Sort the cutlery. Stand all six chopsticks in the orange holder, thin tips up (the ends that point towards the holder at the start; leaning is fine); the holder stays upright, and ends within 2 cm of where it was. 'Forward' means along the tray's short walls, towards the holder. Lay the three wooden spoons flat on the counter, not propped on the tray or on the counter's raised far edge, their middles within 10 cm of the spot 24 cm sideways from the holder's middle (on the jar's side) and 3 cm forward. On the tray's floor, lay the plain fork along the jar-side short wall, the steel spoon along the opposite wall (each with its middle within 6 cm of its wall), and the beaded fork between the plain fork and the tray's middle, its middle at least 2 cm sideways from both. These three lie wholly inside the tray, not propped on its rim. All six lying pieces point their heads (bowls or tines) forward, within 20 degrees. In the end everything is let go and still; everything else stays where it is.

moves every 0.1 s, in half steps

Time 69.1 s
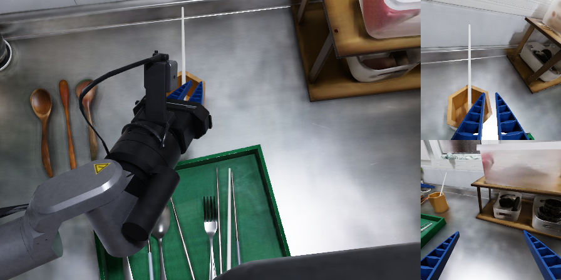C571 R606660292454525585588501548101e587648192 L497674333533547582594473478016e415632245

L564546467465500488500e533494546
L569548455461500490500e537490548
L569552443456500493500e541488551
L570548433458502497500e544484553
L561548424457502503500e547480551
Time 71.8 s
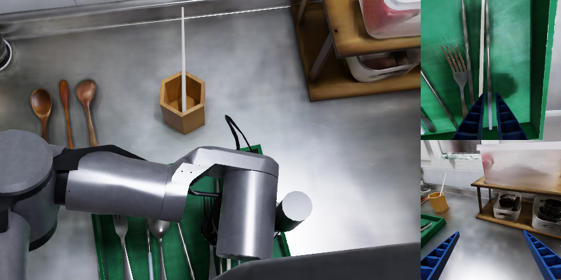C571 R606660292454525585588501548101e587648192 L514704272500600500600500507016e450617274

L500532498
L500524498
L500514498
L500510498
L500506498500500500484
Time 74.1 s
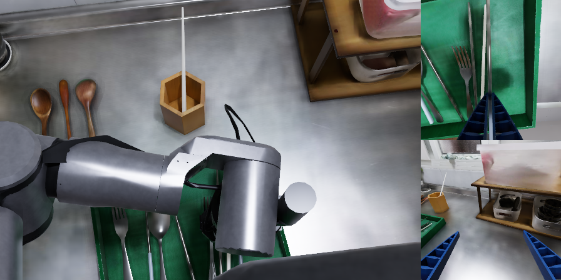C571 R606660292454525585588501548101e587648192 L513697273500600500600500507005e448613276

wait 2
L507498511502502498496e498502500
L520492536509504489496e488504497
L533480570517508476496e471510491
L535466606528510469496e453516485
L525452638538510468496e446518480
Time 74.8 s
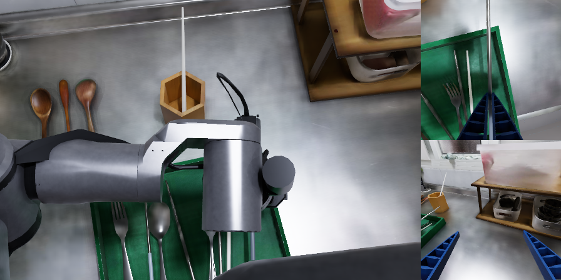C571 R606660292454525585588501548101e587648192 L520691292519597516598482497005e442615273

L505436657548512469496e439518473
L475422674555510476496e433518469
L445412673560508486496e435516465
L420406662561504497496e442514463
L404410638556502506496e448510464
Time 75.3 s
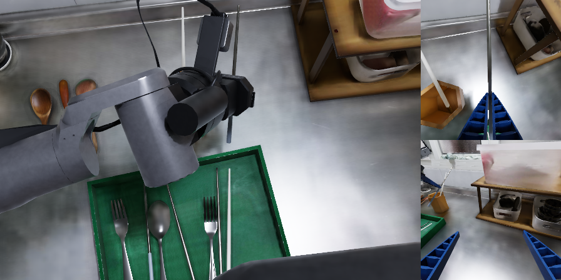C571 R606660292454525585588501548101e587648192 L508668336534573560594478474005e426619266

L406420608547500509496e455506469
L421438576537500510496e467504474
L451464543521500508496e480504484
L482488514508498503496e495502493
L496500504
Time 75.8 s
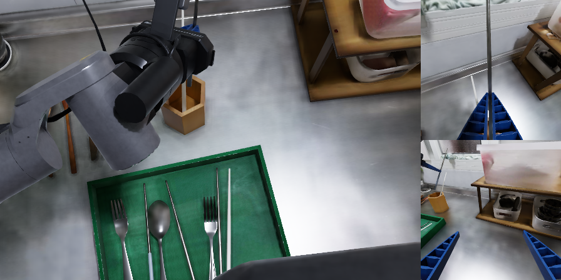C571 R606660292454525585588501548101e587648192 L495656350529559576595490471005e420619261

L500504498
L500504498
L500504498
L498504498
L498504498
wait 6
L499510494504500498496
L497520490510500497496
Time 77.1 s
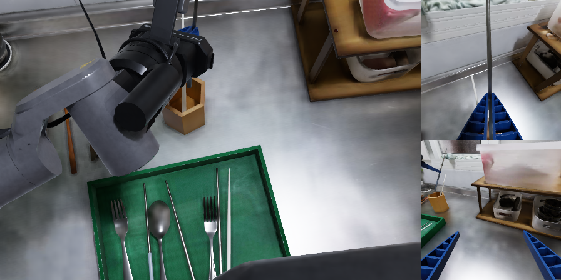C571 R606660292454525585588501548101e587648192 L494657349530556577595491471005e419621259

L496530485511500495496
L496530483511498495496
L497520488506498499496
L502520486506500497496
L501518488511500495496
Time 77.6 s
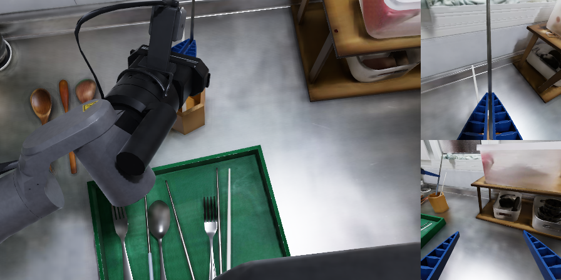C571 R606660292454525585588501548101e587648192 L493662347530547583595491471005e418629252

L498530484511500495496
L500528484511500495496
L499524488506498497496
L499520490508498497496
L497522488510498497496
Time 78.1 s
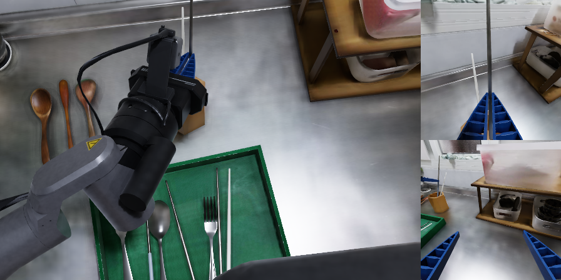C571 R606660292454525585588501548101e587648192 L493668343531538587595491470005e418637243

L496528485508498497496
L497526488511498495496
L495522489509498495496
L497526492
L498524498
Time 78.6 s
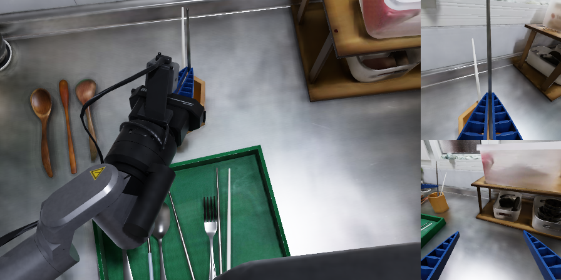C571 R606660292454525585588501548101e587648192 L492674340531531590595490470005e421644234

L500524500
L498522500
L500512500
L500510500
L500512502
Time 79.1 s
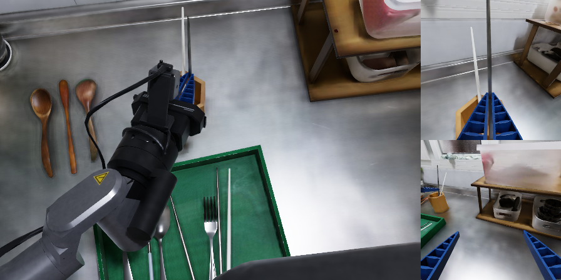C571 R606660292454525585588501548101e587648192 L492679340531531590595490470005e422646232

L498510502500500500517
L500502502500500500517
L500498502500500500511
hold
hold
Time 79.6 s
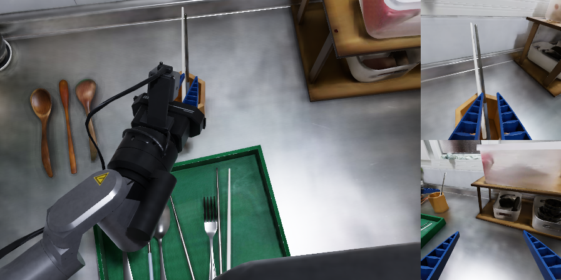C571 R606660292454525585588501548101e587648192 L492680340532531590595490470020e422646232

hold
L498486498500500500495
L496476496500498500495
L499472494
L499472492
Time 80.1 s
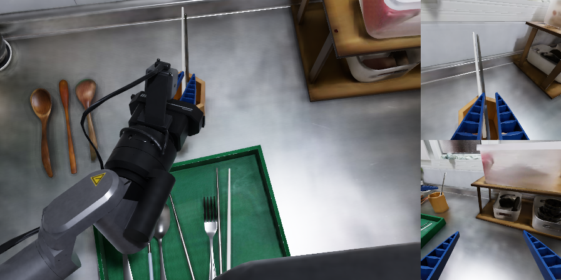C571 R606660292454525585588501548101e587648192 L492675339531531590595490471016e421645232

L497472492
L499480494
L500492498
hold
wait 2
L504502500e500498504
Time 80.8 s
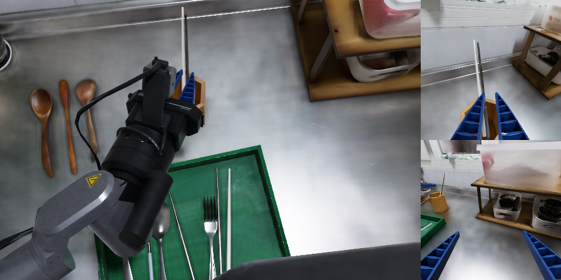C571 R606660292454525585588501548101e587648192 L491672338531531590595490471016e419643233

L512504499494502497500e503498510
L523510496489502493500e506496517
L535512496483500488500e509494527
L551518490477502485500e514492538
L560520484473502485500e517490544
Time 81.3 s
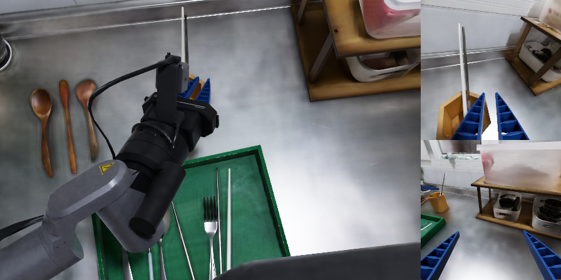C571 R606660292454525585588501548101e587648192 L500676336535542584593477473016e421642239

L565526475469502487500e521486549
L572530466465504488500e522482553
L573534454463506490500e526478555
L571534443460506494500e528474557
L562536432458506501500e532470558
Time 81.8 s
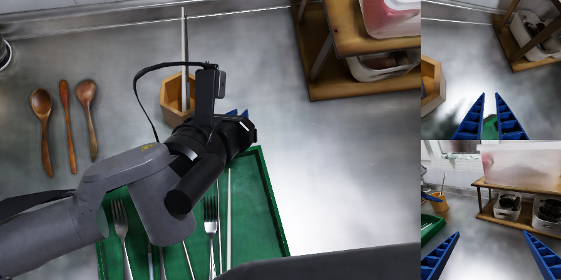C571 R606660292454525585588501548101e587648192 L517686323542566563590461482016e427636253

L552534425457506505500e534466558
L541534418457504509500e534462556
L526532412458504516500e537458552
L510528411462506520500e537458548
L495524413465504524500e535456544
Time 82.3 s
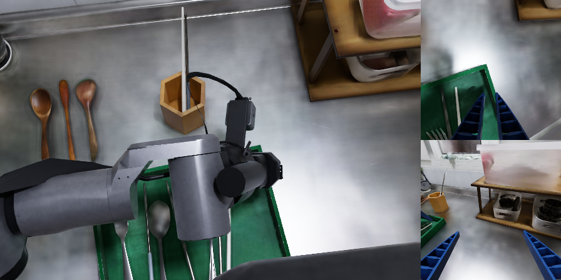C571 R606660292454525585588501548101e587648192 L523695300532590530595468494016e436626266

L483516418467502527500e536456538
L474510425471502527500e534458534
L465506434475502527500e531460528
L462500444479502526500e528464523
L465496454483500524500e524468519
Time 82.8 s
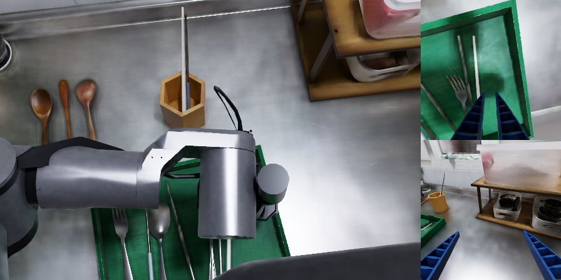C571 R606660292454525585588501548101e587648192 L514697281509599505600491498016e443616274

L470496464488500521500e523474515
L479496476492500515500e515482510
L487496487495500508500e508488505
L497498494e504496502
hold
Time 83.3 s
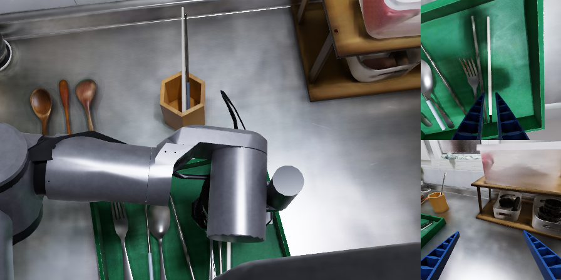C571 R606660292454525585588501548101e587648192 L510697277500600500600500498016e446612275

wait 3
L500512500
L500524500
L500530498
L502530496
L502518496
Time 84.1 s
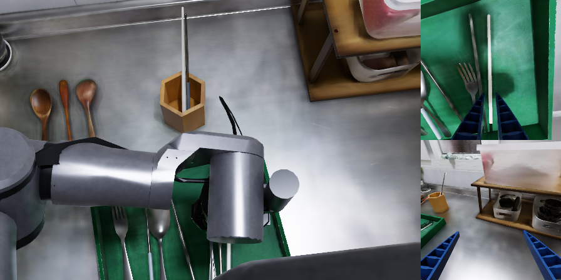C571 R606660292454525585588501548101e587648192 L510702277500600500600500499016e446615275

L502518496
L502526498
L500530498
L502524498
L502514498
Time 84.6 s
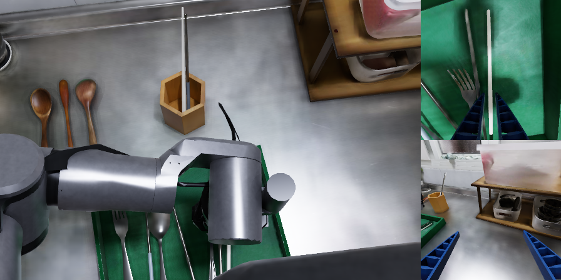C571 R606660292454525585588501548101e587648192 L510708277500600500600500499016e447618274

L502510496
L502506498500500500484
L502502498500500500484
L502502498500500500495
L502502498500500500495
L502500498500500500495
L502488500
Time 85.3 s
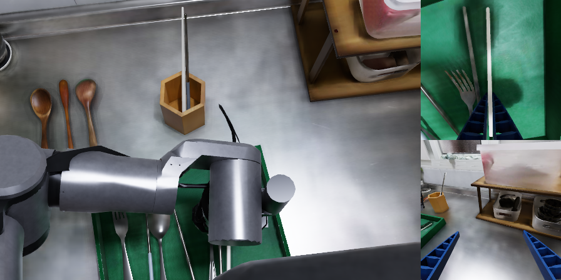C571 R606660292454525585588501548101e587648192 L510708276500600500600500498006e447618274

L502478500
L502470504
L501468506
L501468506
L501470506
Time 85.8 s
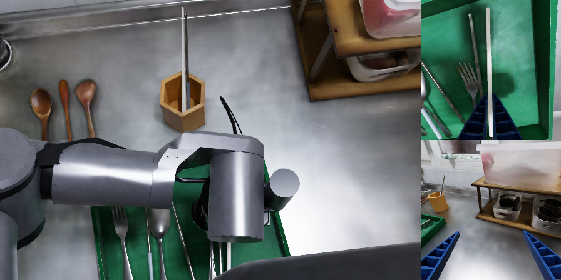C571 R606660292454525585588501548101e587648192 L510701277500600500600500498006e446614275

L502470504
L502468504
L502480504
L502492504
hold
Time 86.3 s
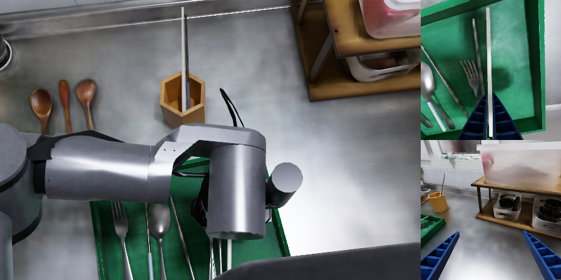C571 R606660292454525585588501548101e587648192 L510697278500600500600500498006e445612275

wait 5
L507496509502502496495e496502500
L520488534507504487495e487506494
L537474568517508476495e471512489
L539456603526510467495e460516483
L530438634536510464495e448520478
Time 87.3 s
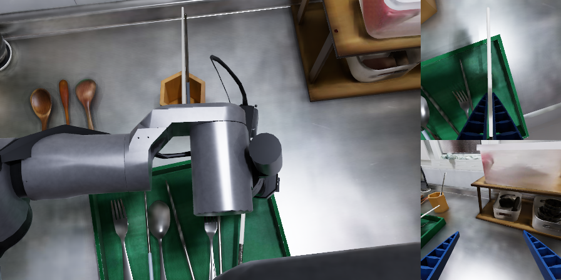C571 R606660292454525585588501548101e587648192 L517689296520597515598482489006e439614273

L507420660548508467495e443522472
L475404672555506474495e441520467
L439396672558502484495e440518463
L410394661559500494495e444516462
L394398639556498502495e448512462
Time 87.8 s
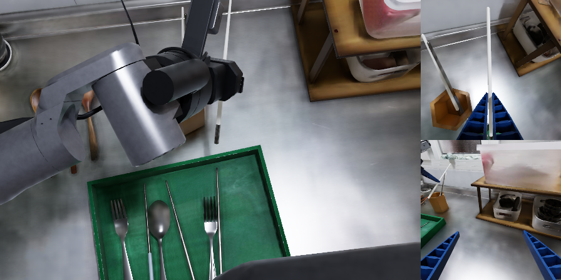C571 R606660292454525585588501548101e587648192 L507665336535575556593477472006e426618265

L391410611547494507495e456508465
L409432577535494508495e469506472
L443460542521498506495e482504482
L476486514508500503495e493502493
hold
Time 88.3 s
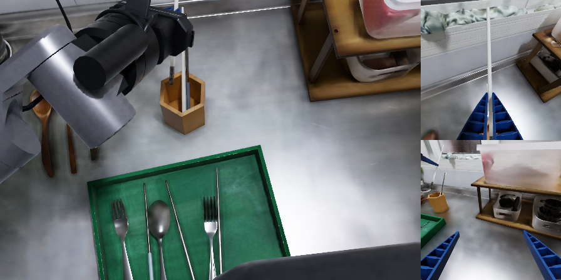C571 R606660292454525585588501548101e587648192 L488649354529559575595490470006e418620259

hold
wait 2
L501512494504500498495
L497522488508498497495
L496530483508498497495
L496530483510500497495
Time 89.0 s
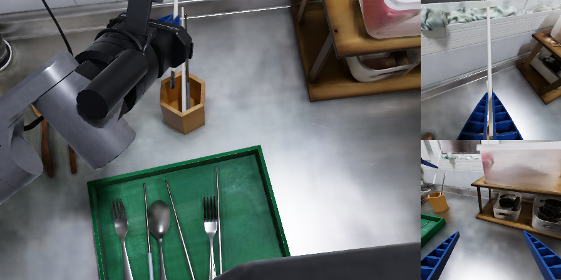C571 R606660292454525585588501548101e587648192 L487653352530553579595490470006e417624255

L496526485508498497495
L496530483506498497495
L500528484509500495495
L500530482509500495495
L500530482508500497495
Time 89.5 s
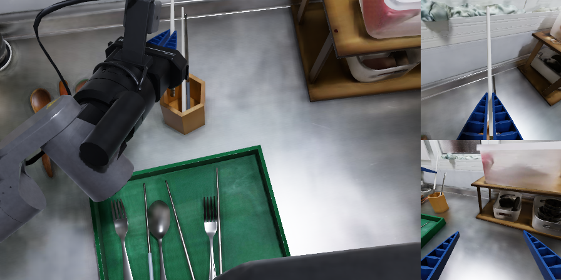C571 R606660292454525585588501548101e587648192 L486659349531544584595491470006e415632246

L500528482510498497495
L500528482509498495495
L500530482509500495495
L498526486508498497495
L496530483508498497495
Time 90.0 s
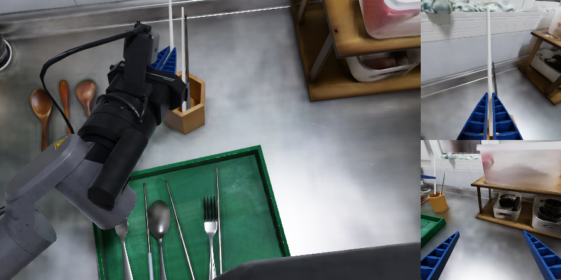C571 R606660292454525585588501548101e587648192 L485665345531535588595491470006e417640236

L498528486509498495495
L497524490504498496495
L499522494
L500524498
L500528496
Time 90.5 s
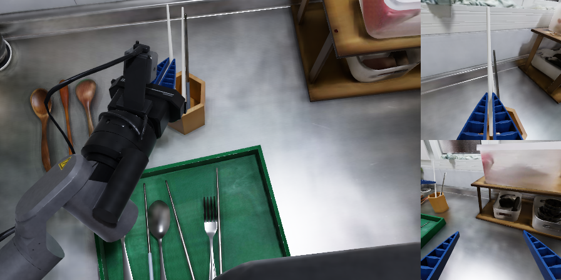C571 R606660292454525585588501548101e587648192 L485671343531531590595491470006e420645230

L502524496
L502520498
L502518498
L502518498
L500512498
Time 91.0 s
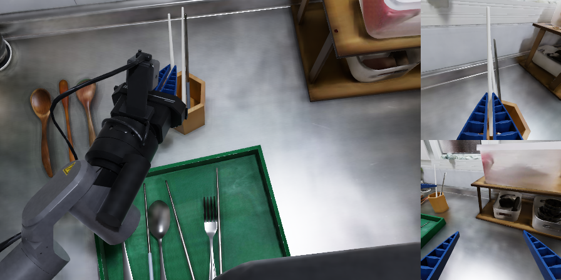C571 R606660292454525585588501548101e587648192 L485675342531531590595491470006e421647228

L500504498500500498516
L502502500500500498516
L502502500498500500511
hold
hold
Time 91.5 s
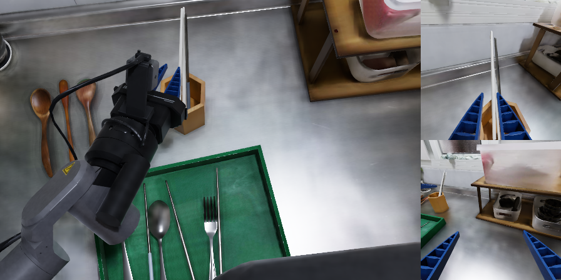C571 R606660292454525585588501548101e587648192 L485675342531531590595490470020e421647228

hold
hold
L500490496
L497478494
L497472494
L497472494
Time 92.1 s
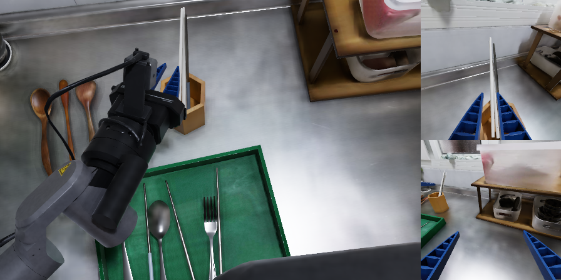C571 R606660292454525585588501548101e587648192 L484672341531532589595490470020e419645228

L497470494
L496478496
L498490500
hold
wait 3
L504500500498500498500e502500502
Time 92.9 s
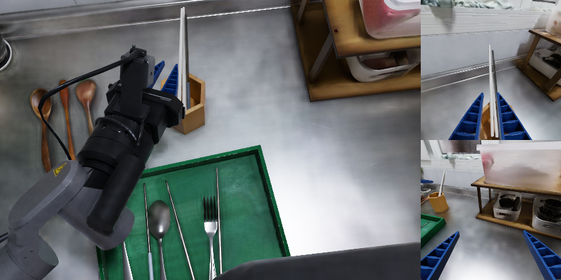C571 R606660292454525585588501548101e587648192 L484668340532532589595490470020e417644229

L519506494493500493500e503498510
L540514486483502486500e502494522
L561522475472504479500e502488534
L570528463464504478500e503482545
L578536450458504479500e504476553
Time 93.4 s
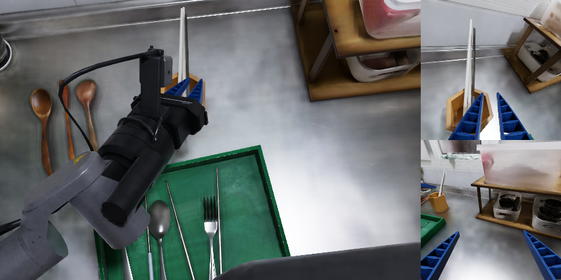C571 R606660292454525585588501548101e587648192 L497675333539547579591467475020e418641237

L578546432452502483500e506472557
L568552415447502488500e506466559
L553556401442502496500e506460559
L532558393441498504500e510456559
L509556384442494512500e510452557
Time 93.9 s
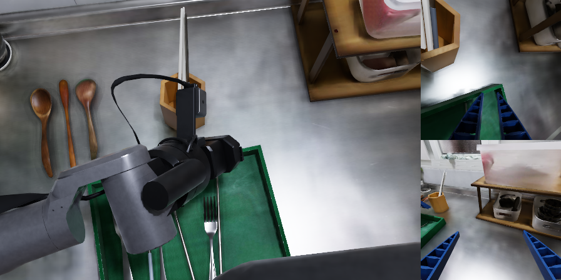C571 R606660292454525585588501548101e587648192 L510690308540579546589455500020e420631252

L483552381445492522500e510450553
L460542387449492527500e511450549
L443532395456490531500e510452541
L431522410464488534500e510454535
L432510422470490531500e509458529
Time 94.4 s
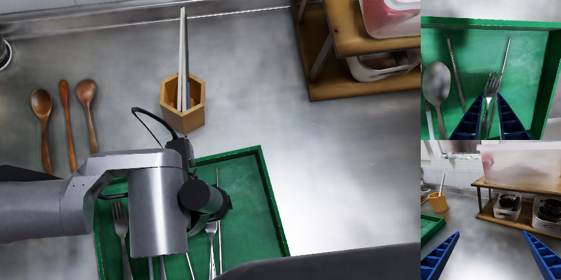C571 R606660292454525585588501548101e587648192 L497699280514599510596484524020e423620263

L436504441477490528500e506466523
L450500458483494522500e506476517
L470498477493496513500e505486509
L489500491e502494504
L496502496
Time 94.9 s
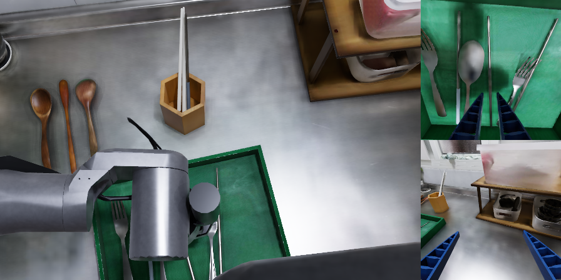C571 R606660292454525585588501548101e587648192 L488699272500600500596500530020e424615266

hold
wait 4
L500512502500500500495
L499522506500502500495
L500522502
L500524498
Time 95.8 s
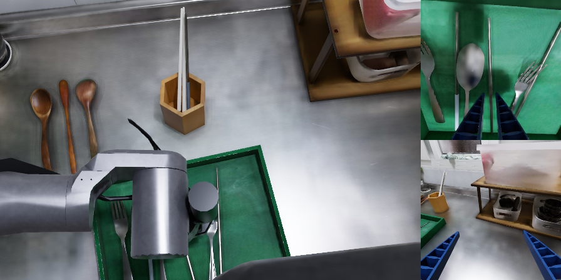C571 R606660292454525585588501548101e587648192 L488703273500600500596500529016e424616265

L502528498
L500530496
L500522496
L500516496
L502512498
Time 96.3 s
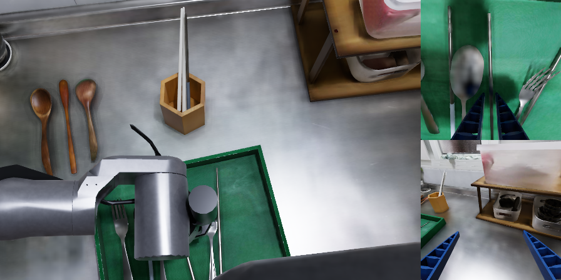C571 R606660292454525585588501548101e587648192 L487708273500600500596500529016e425619265

L502506498498500500484
L502502498498500500484
hold
L504500500
L504500500
L502488500
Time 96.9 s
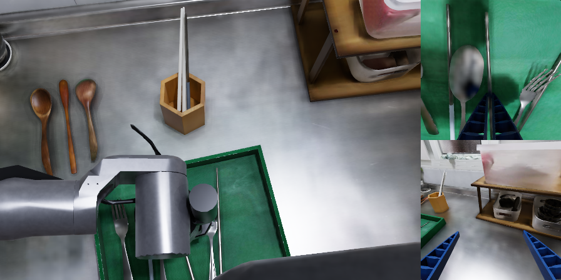C571 R606660292454525585588501548101e587648192 L487708273500600499596500529005e425619265

L502476500
L500470504
L500470504
L500470504
L499470506
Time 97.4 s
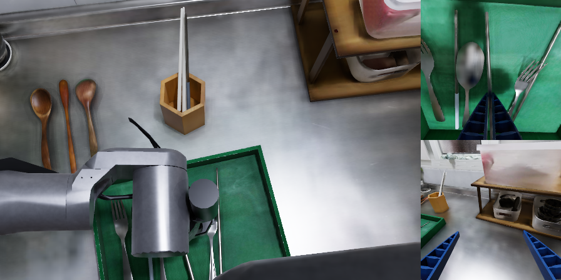C571 R606660292454525585588501548101e587648192 L488701273500600499596500529005e424615266

L499470506
L500470504
L500480504
L500492504
hold
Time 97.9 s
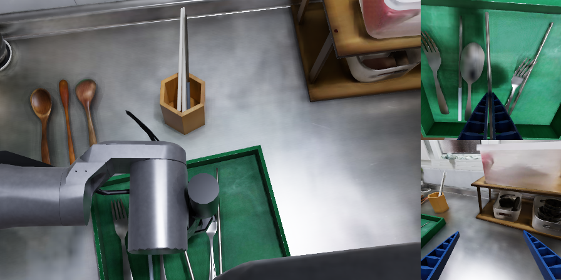C571 R606660292454525585588501548101e587648192 L488697273500600499596500529005e423613266

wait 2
L505498509504502498496e498502498
L525494531511508491496e498508496
L548486558520516480496e499516492
L567474584529522473496e497524488
L573460609539524472496e500530486
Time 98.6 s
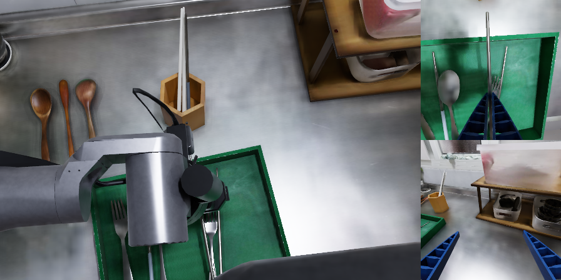C571 R606660292454525585588501548101e587648192 L498692289516597518597482514005e423616264

L573442627547524473496e500536482
L559424639555524476496e500538478
L536412647560520482496e497538475
L508404646561516491496e497538474
L485400635561510497496e497536472
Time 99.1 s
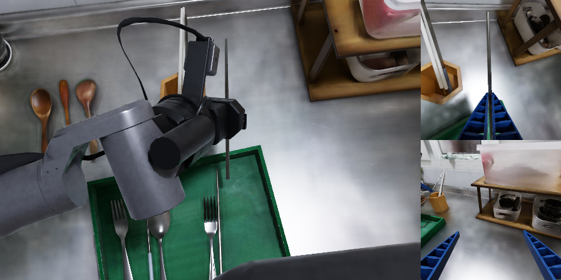C571 R606660292454525585588501548101e587648192 L508669327536572560593471478005e423625259

L462404623558504502496e497534472
L449416601549500509496e499530474
L445430578541496511496e500524478
L454448555529496509496e500518484
L470474531515498508496e501512490
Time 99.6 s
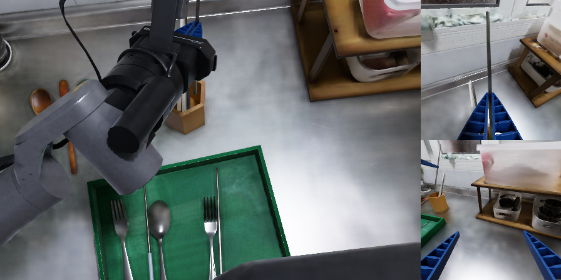C571 R606660292454525585588501548101e587648192 L496650349531547583595489470005e422631254

L489490511506498503496e500506496
hold
hold
L502504500
L502504500
L502504498
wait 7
L498510496502500498496
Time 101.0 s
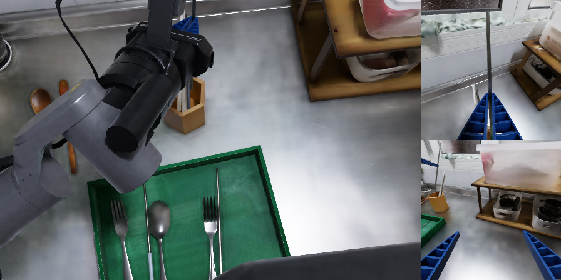C571 R606660292454525585588501548101e587648192 L495649349530545584595490471005e422632253

L497522494506500499496
L497532490506500499496
L499530488504500496496
L499524492
L499524492504500498496
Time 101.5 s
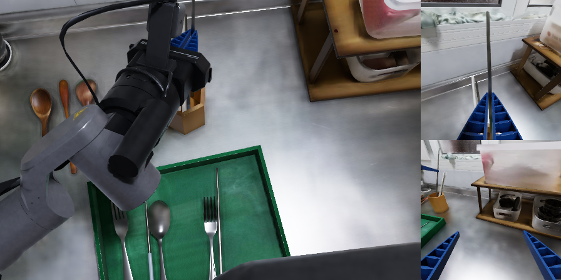C571 R606660292454525585588501548101e587648192 L494655347531540586595490470005e422637247

L497526492506500499496
L497532490504498498495
L497530492504498498495
L499526492
L495526491504500498495
